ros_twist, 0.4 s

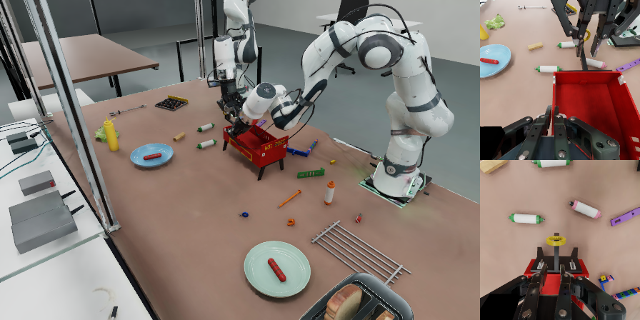R 306 -164 180, 0 17 -99, -100 5 1, 25. L 381 -52 138, -3 -60 -80, -100 5 0, 5. Camera 1126 908 806, -53 -65 -55, -78 63 0

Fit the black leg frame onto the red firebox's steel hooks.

right_twist: {linear: {x: 0.001, y: -0.002, z: 0.007}, angular: {x: 0.00, y: 0.00, z: 0.00}}
right_gripper: {position: 0.024}
left_twist: {linear: {x: 0.000, y: 0.000, z: 0.001}, angular: {x: 0.00, y: 0.00, z: 0.00}}
left_gripper: {position: 0.000}
